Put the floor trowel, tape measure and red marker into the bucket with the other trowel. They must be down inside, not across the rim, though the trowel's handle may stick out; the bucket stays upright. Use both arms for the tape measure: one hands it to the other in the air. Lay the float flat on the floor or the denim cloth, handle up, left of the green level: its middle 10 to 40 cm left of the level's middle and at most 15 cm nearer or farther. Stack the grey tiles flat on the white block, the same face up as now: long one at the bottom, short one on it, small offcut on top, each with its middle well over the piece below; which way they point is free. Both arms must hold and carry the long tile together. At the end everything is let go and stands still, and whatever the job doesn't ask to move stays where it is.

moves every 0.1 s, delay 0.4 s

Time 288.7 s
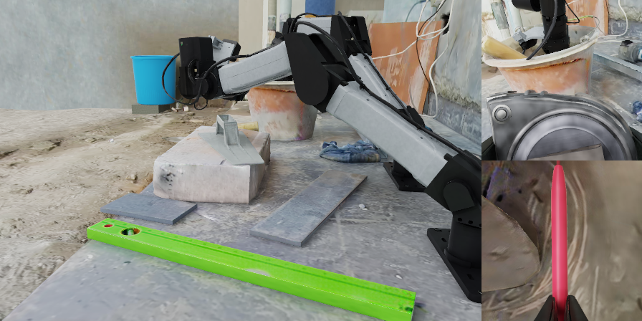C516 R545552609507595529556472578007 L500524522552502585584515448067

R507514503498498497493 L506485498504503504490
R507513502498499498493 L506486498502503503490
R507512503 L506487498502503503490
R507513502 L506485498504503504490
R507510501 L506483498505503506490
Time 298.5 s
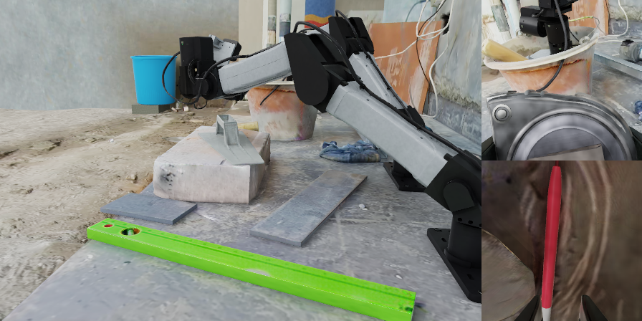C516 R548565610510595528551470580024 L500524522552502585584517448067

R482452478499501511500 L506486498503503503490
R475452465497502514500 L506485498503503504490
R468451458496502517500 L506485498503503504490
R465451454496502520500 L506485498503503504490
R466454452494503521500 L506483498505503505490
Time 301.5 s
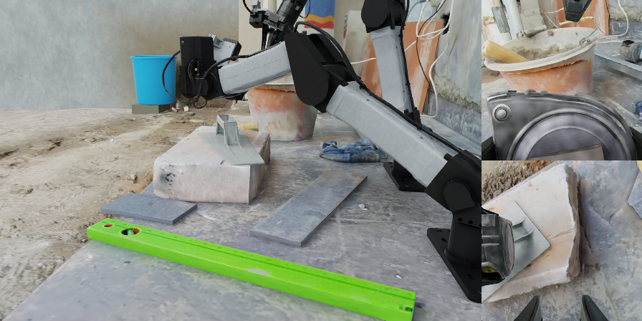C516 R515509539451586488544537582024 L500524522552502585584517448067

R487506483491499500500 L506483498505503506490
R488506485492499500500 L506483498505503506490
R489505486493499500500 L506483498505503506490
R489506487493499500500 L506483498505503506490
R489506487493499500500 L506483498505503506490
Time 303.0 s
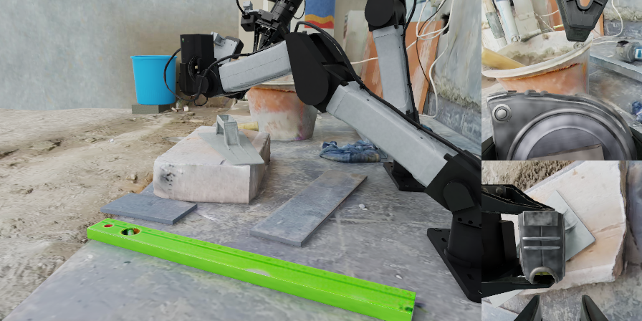C516 R510510527449583476539547579024 L501522522555502584582521446067

R494501493496499500500 L501495500
R494501493496499500500 L501495500
R494501493496499500500 L501494500
R495501494495500500500 L501495500
R495501494495500500500 L501495500
R495501495496500500500 L501495500
R495502496496500500500 L501495500
R496502496496499500500 L501495500
R496502496496499500500 L501495500
R496502496497499500500 L501495500
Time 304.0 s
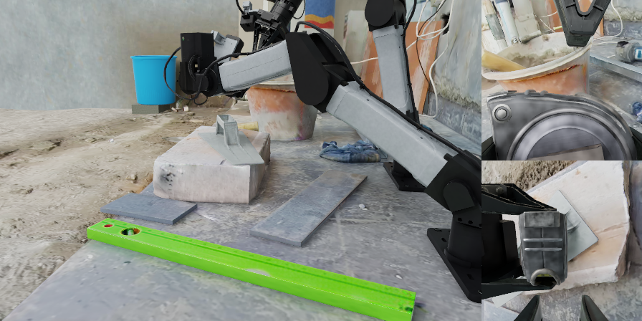C516 R509510527449582475539548579024 L501521522555501584581521446067

R496502496497499500500 L501495500
R496502496497499500500 L501495500
R496502496497499500500 L501494500
R496502496497500500500 L500495500
R496502496497500500500 L500495500
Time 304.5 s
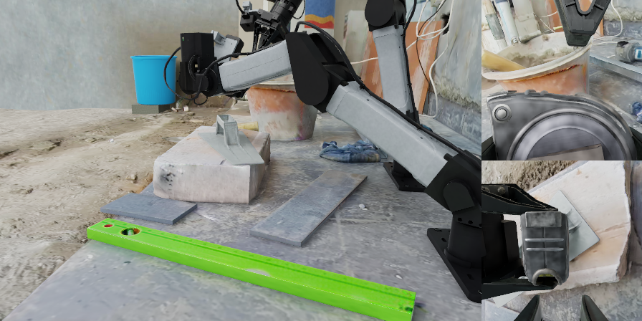C516 R509510526449582475539548579024 L501521522555502583581521446067

R496502497497500500500 L500496500
R497502498 L500498500
R497502498
R497503498
R497503498497500500540
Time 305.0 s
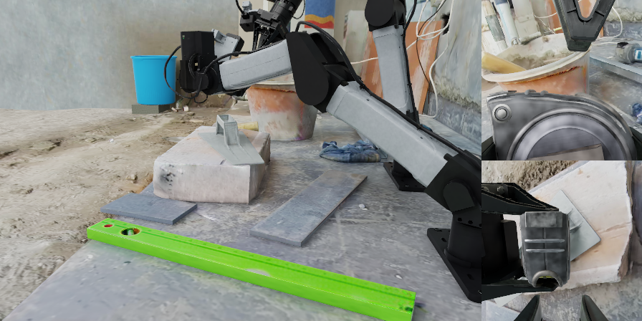C516 R509510526449582475539548578024 L501521522555501583581522446067

R497503498497500500540
R497503498498500500531
R497503498498500500514
R497503498498500499506
R498503498
R498502498
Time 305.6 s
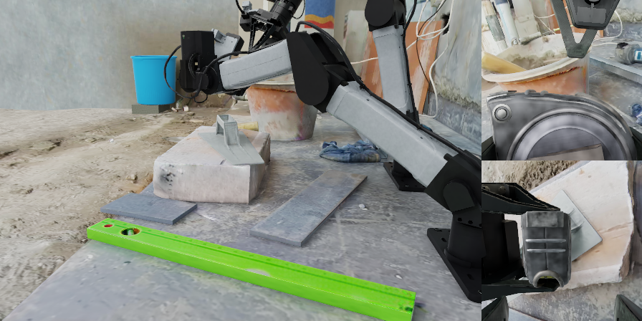C516 R509509526449582474539549578067 L501520522555501583581521446067

R498502498
R498502499
R498502498
R496504496499501501500
R493505494500502502500
R492508491500503502500
R491510489500503502500
R492514491500503500500
R493516493499503498500
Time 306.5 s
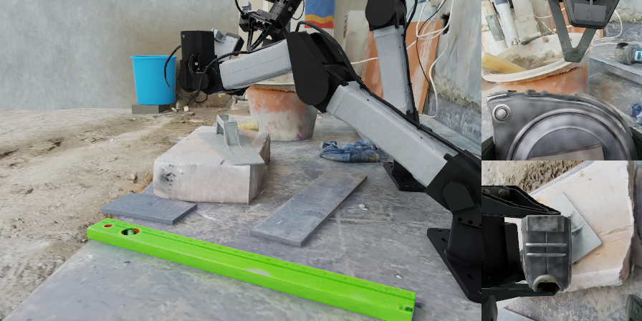C516 R508510526447581475538549579077 L501520522555501583581521446067

R495513497499503497500
R496512498499503497500
R495511499499502498500
R495512498
R496511498
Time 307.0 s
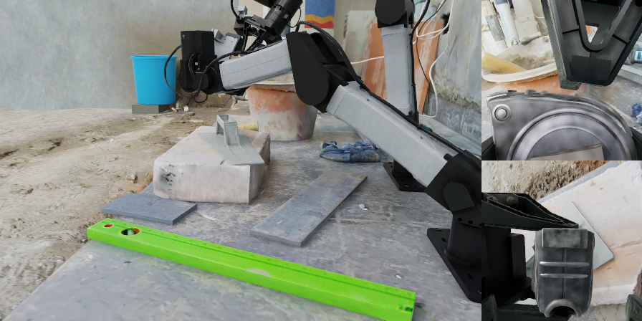C516 R504514522444579477537549579077 L501520522555501583581521446067

R496511498
R496511498
R496510499
R497509500
R499507500
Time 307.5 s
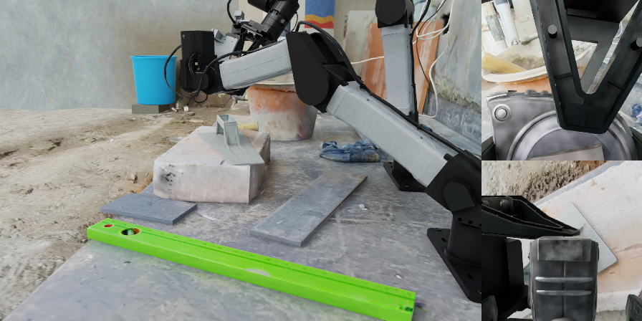C516 R502516521444579477537550578077 L501520522555501583581521446067

R499506501
R499506500
R499505500
R499505500
R499505501
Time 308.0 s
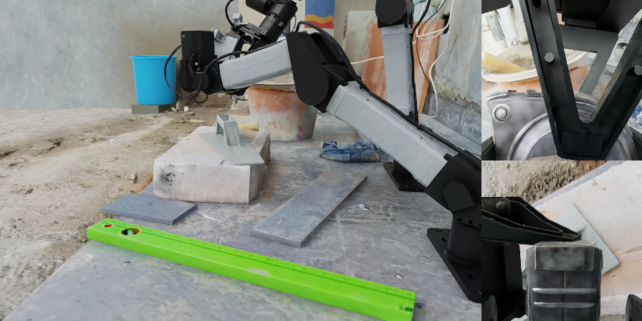C516 R501518521444579477538550578077 L501520522555501583581521446067

R499505501
R499505501
R499505501
R499505501
R499505500
R499505500
R499505500
R499504501
R499503501
R499503501
R499503501
R499503501
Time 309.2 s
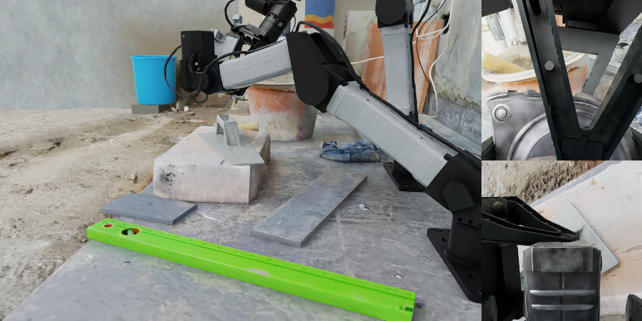C516 R501518521444580477539549578077 L501520522555501583581521446067

R499503501
R499503501
R499503500
R499503500
R499503500
R499503500
R499503500500500499460
R499503500500500499460
R500502501500500499460
R500501500500500500462
R500501500500500500463
R500501500499500500463
R500501500499500500463
hold
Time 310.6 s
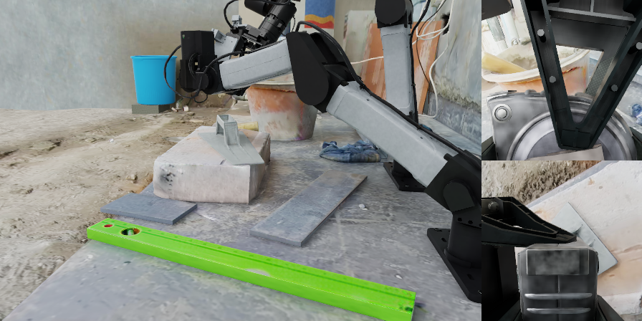C516 R501519521445580478539549578037 L501520522555501583581521446067

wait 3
L500500500500500500526
L500500500500500500526
L500500500500500500521
R500496500 L500502500
R500493500 L500503500
R500493499 L500503500
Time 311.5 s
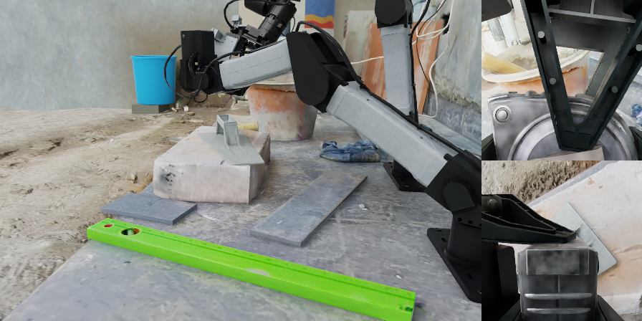C516 R501520521446581477540549578037 L501520522555501583581521446081

R500493499 L501500499
R500493500 L502496498
R498491501501500503490 L496495490500499500500
R496490502502500503490 L488497482
R501482508503500503490 L479504473497497498500
R506474515503501503490 L470513465495495496500
R506472516504501504490 L470516468496495497500
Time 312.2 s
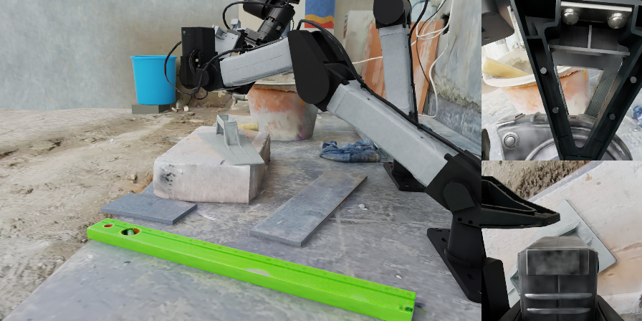C516 R501521521447581477540549577037 L501517522555501583581523446092

R509472528508503505490 L478516477497494498500
R513475534509505503490 L489516486495494496500
R517477542511506501490 L492516489494493495500
R511481533510504502490 L492514493495493497500
R511486534511504501490 L493514497495492497500
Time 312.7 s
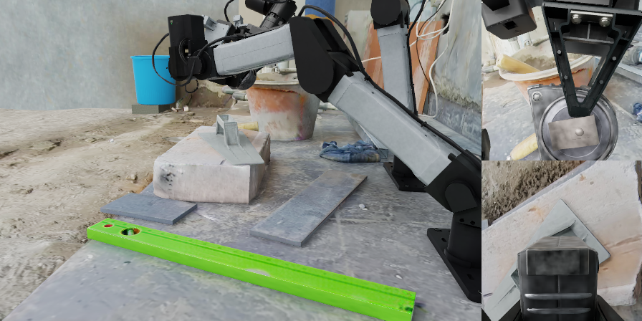C516 R503518524447582478543549576037 L494514513550502586584521450092

R513488537512506500490 L494517499493491496500
R517488544513508499490 L495519501491490495500
R514488536511506499490 L495518501493492497500
R514488536512506499490 L494517499494491498500
R516489538512506498490 L495518498492491497500
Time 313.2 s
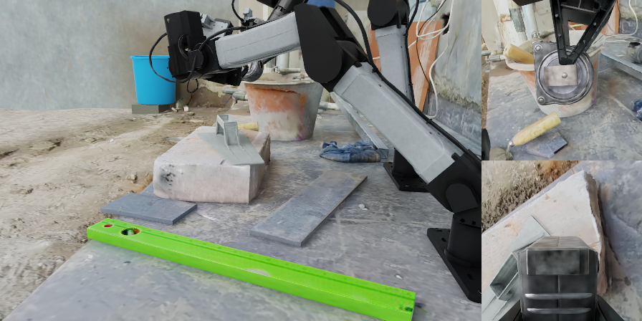C516 R508514536447584488550542575037 L494514510545505589588515455092

R520489544513508497490 L496519498491490496500
R516488536512506498490 L497517499493493498500
R518488535512505497490 L498517498493493498500
R519486538513505497490 L498519497491492498500
R523486544514507496490 L498520496490491497500
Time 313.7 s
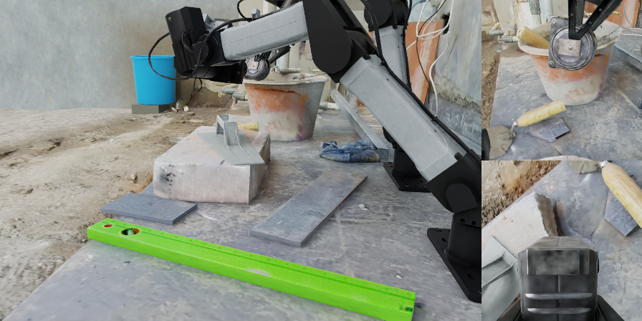C516 R514515550450586502560533573037 L492515510535511593593508464092

R520488535512506496490 L498517497493493499500
R520489535512505495490 L498518496492493499500
R520488538513505495490 L499521495490493497500
R525488544514506494490 L499522494490492498500
R521488535512505494490 L499520496492494499500
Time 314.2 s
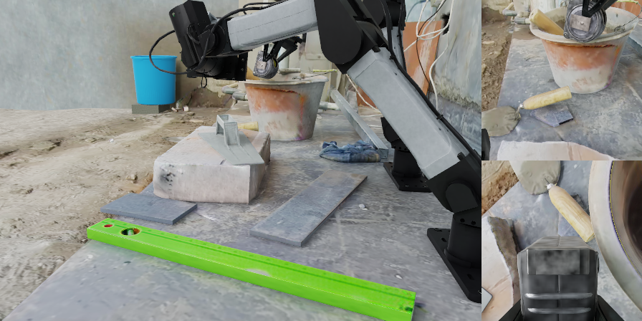C516 R520515564455588515569523569037 L492515509526519595596504473092

R520494535511504493490 L499520495491494498500
R520499536510504491490 L500522493490493498500
R524505540510505489490 L500522492489492498500
R521501532509504491490 L500519494492494498500
R518505529508503490490 L501520494491494499500
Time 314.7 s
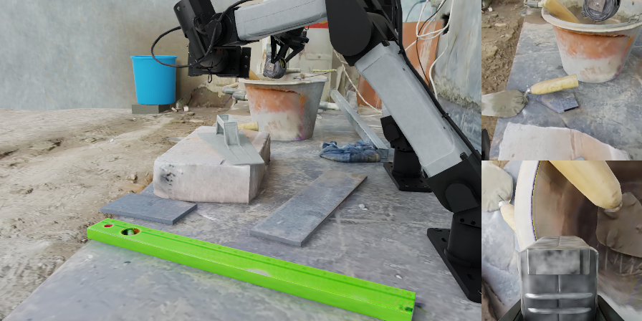C516 R527516577463589526575512565037 L492516507518527595598501481092

R515507530508502490490 L502524492489494497500
R516515533507502488490 L502526490488493497500
R515510528506502490490 L501522493491495498500
R517511528506502489490 L501522491491495498500
R517511529507501489490 L502524489489495498500
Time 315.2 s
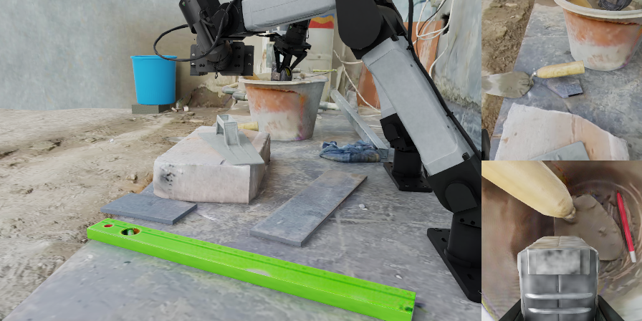C516 R532524586475592530579502562037 L492517505510536593599499489092

R519515531507502487490 L502526488488494498500
R517510527506502489490 L501523491490495499500
R518513525506501489490 L502523489490495498500
R519514524506501489490 L502524487489495497500
R522520525505501487490 L503525485488494497500
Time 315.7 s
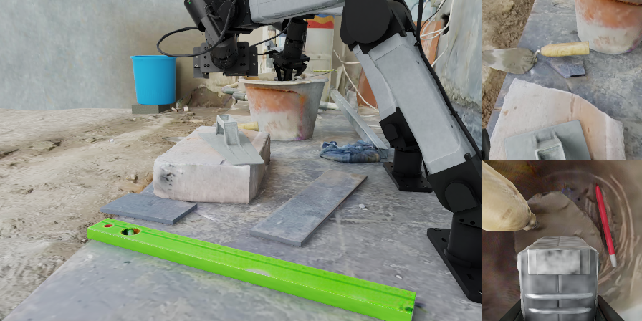C516 R536536594488595529579492560037 L493519501504545589600497497092

R521519518502501488490 L502523489490496498500
R521526516501501488490 L503522485489495498500
R521526515502501488490 L503523481487494498500
R520522513502501489490 L503522481488494498500
R521522511501501489490 L502521478486493499500
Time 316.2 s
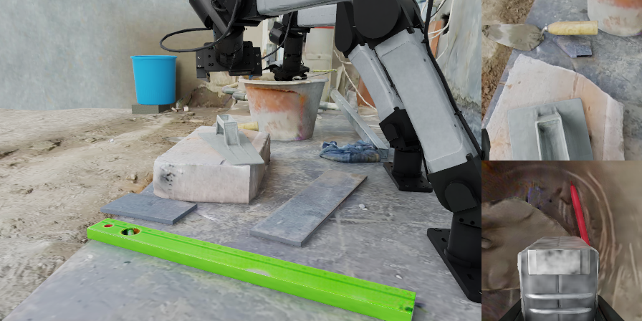C516 R539546601499596530579482559037 L494521497498554584600496505092

R520524510500501490490 L504522473484492499500
R517517508501501491490 L502522479487494499500
R515517505500500492490 L500527483487494499500
R513517503500500493490 L499533486487495498500
R512517502499500494490 L500537487486495497500
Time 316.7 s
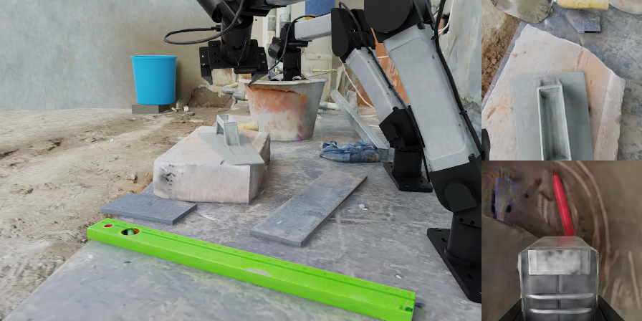C516 R543556605508595530578476558037 L496522490492565576599496514092

R511516500498500495490 L499536492489496497500
R510515498498499495490 L499534496491497497500
R510515498497499496490 L499534499493498496500
R509514496497499496490 L499534501494499495500
R508513496497499497490 L499536502494499495500
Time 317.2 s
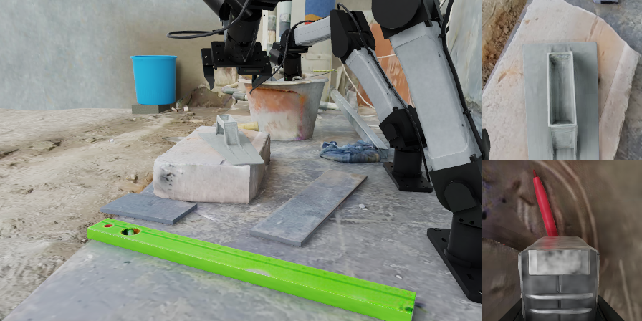C516 R545559607512594533577471556037 L495525485485573567598500521092

R508513495496499497490 L498538504495499495500
R507511494496499497490 L498538503495499494500
R506511494496499498490 L499539501494499493500
R506511494496499498490 L499539500494499493500
R506511493496499498490 L499539500494499493500
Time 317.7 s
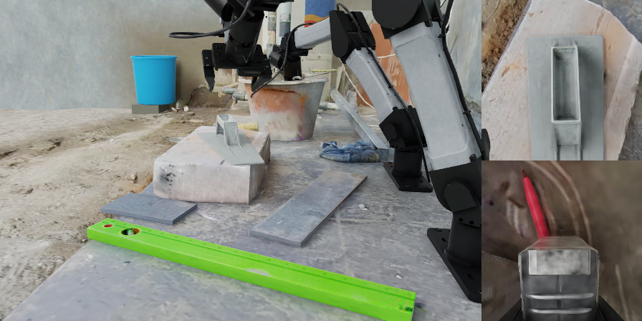C516 R546561609514593535577468555037 L495525485483575564597503522092

R506511493495499498490 L499539500494499492500
R506511493495499498490 L500539500494499492500
R506510494495499498490 L499539500494499492500
R506510494495499498490 L499539500494499492500
R506510494496499498490 L499539500494499493500
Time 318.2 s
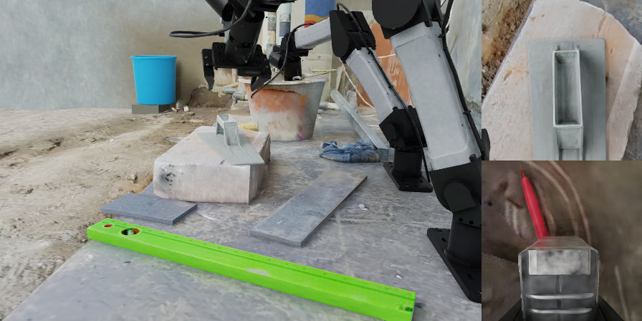C516 R546561609514593535577468555037 L495525486482574565597504522092

R506510494496499498490 L499539500494499493500
R506511493495499498490 L500539500494499492500
R506510493495499498490 L500539500494499492500
R506511494495499498490 L500539500494499492500
R506510494495499498490 L500539500494499492500
R506510494495499498490 L500539500494499493500
R506510494496499498490 L500538500494499493500
R506510494496499498490 L500534500495500493500
R506511493495499498490 L499527500496500495500
R506511493495499498490 L500525500496500495500
R506510494495499498490 L500524500497500495500
R506510494495499498490 L500524500497500495500
R506510494496499498490 L500524500496500495500
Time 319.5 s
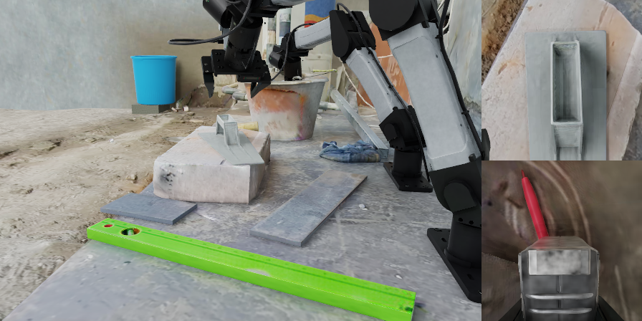C516 R546561609514593535577468555037 L495529486483576563597502523092

R506510494496499498490 L500525500496500495500
R506510494495499498490 L500524500497500495500
R506511493495499498490 L500524500497500495500
R506510494495499498490 L500524500497500495500
R505504495497499498519 L500523500497500495500
R504497497499499499519 L500524500497500495500
R503492498499499499517 L500521500497500496500
R504485499 L500517500498500496500
R501470499501498500500 L500516500498500497500
R497456502504496502500 L500516500498500497500
R490444497506492503500 L500516500498500497500
R484434491507488504500 L500516500498500497500
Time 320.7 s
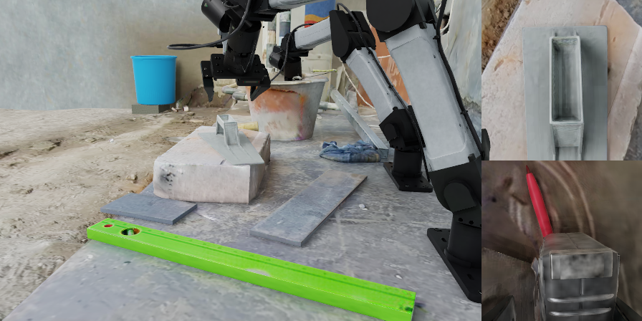C516 R546561607514593533577469556055 L495531486484577562597501523092

R475425483509483506500 L500516500498500497500
R465418478512479508500 L500514500498500497500
R474434483510484506500 L500509500
R474440480509484506500 L500503500
R473444475509483505500
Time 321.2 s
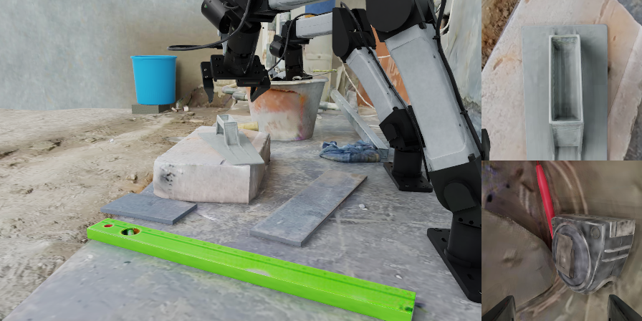C516 R545551605511594532574471561055 L495532486485577562597501523092

R466441467510480506500
R460434461511478507500
R464439462510480507500
R469449467509482507500
R473459470507484506500
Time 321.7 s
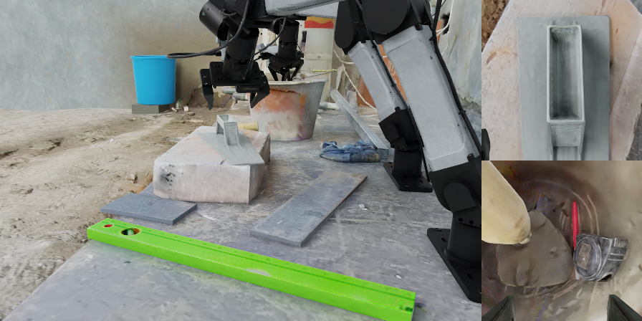C516 R533532597497592540562471572055 L495535486486579560597499523092

R472475473505485503500
R468486475504485501500
R468494477503485500500
R471505480501486497500
R474516483500487495500
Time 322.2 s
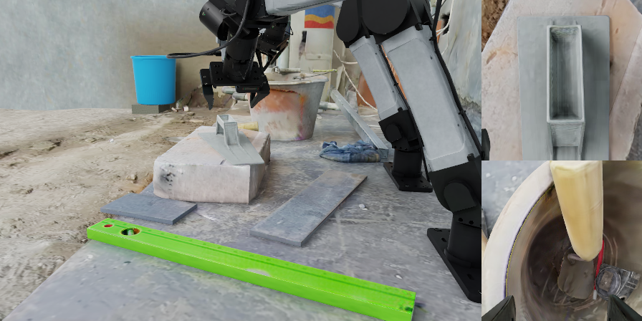C516 R518519584480588543546470583055 L495535486486579560597499523092

R475527485498488492500
R478534485497488490500
R481539486497488489500
R483539486497489489500
R486540488498490490500
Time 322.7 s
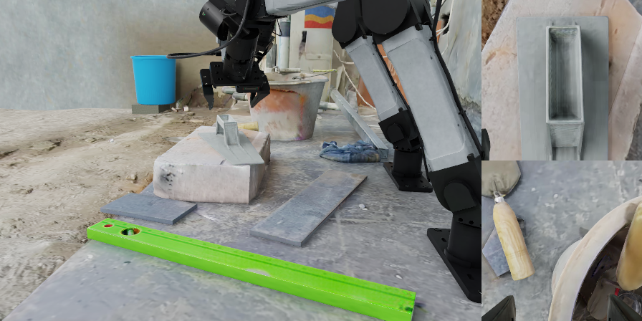C516 R506521575475589539531469590055 L495535486487578561597499523092

R488540491498491490500
R492536493498492491500
R494529495499493492500
R495523496500494494500
R495519498501495495500
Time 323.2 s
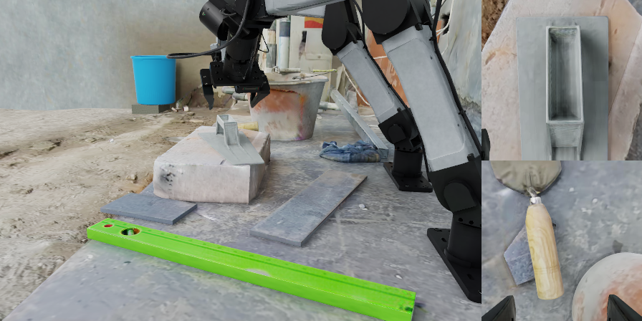C516 R498536569480593531516472595055 L495535486487578561597499523092

R497518499501496496500
R498517500501497496500
R499517500500497495500
R499515500501497496500
R498514501501497496500
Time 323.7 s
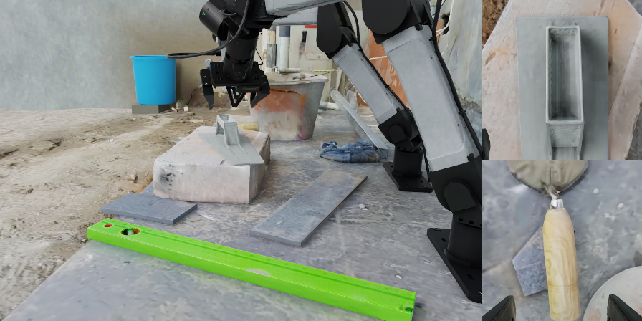C516 R496545567483595528510474596055 L495535486487578561597499523092

R499513500501497496500
R499510500501497497500
R499508500501497497500
R500507499501497497500
R500506499501497497500
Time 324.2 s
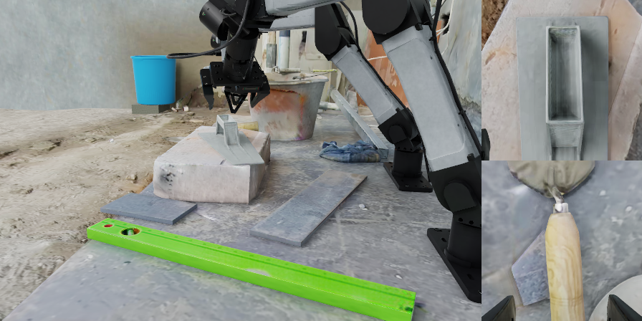C516 R495549568484595527508474596055 L495535486487578561597499523092

R501506499501498497500
R501506499501498497500
R501506499501498497500
R500505499501498497500
R500505499501498497500
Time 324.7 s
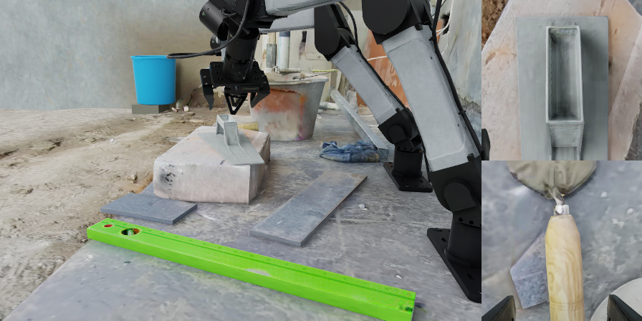C516 R495550568484595527508474596055 L495535486487578561597499523092

R500505499501498497500
R500504499501498497500
R500504499501498497500
R500504500502498497500
R501502500502498498500
R501502500502498498500
R501501500501498498500
hold
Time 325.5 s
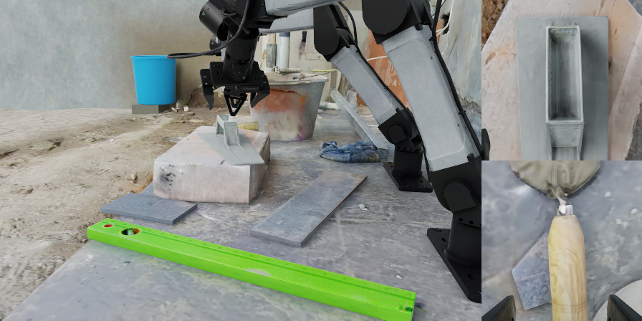C516 R495551568485595526507474596055 L495535486487578561597499523092

hold
R500507504502500498516 L498505506500500500478
R499514507502501498516 L496510513500500500478
R498523510502501498508 L494516520500500500490
R500529510500501497500 L493513524
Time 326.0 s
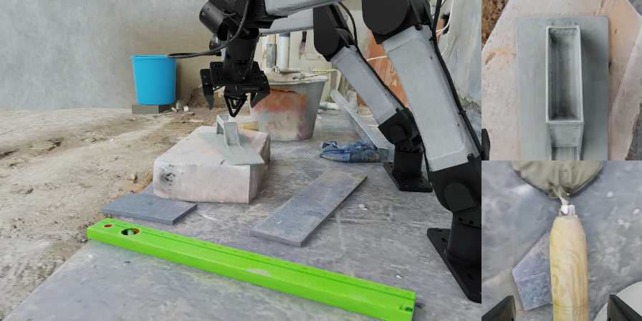C516 R495551567485595526506474596055 L495535486487578561597499523092

R503528509500502497500 L493503523503500504500
R504524509500502497500 L491496520503499505500
R504519509 L491493517503499505500
R504517509 L491494516503499505500
R504516508 L492494514502499505500
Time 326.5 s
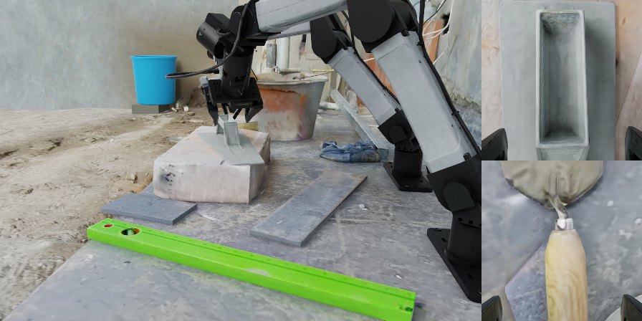C516 R492557569484595528506473596071 L495545490491581558597495522071

R506513507 L492491512502499505500
R506512507 L492490512502499505500
R506513508 L492490512503499505500
R506514509 L492492512503499505500
R507515508 L492493512503499505500
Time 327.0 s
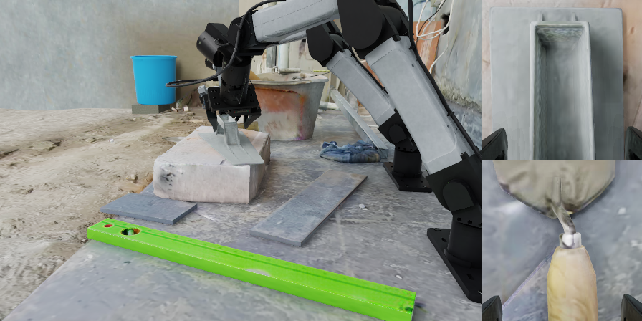C516 R491563570485595527506473596071 L494549494491580559597495522071

R508512508 L493492510502499505500
R508509507 L494490508502499505500
R508507507 L494488507502499505500
R508506507 L494488506502499504500
R508506507 L495488506502499504500
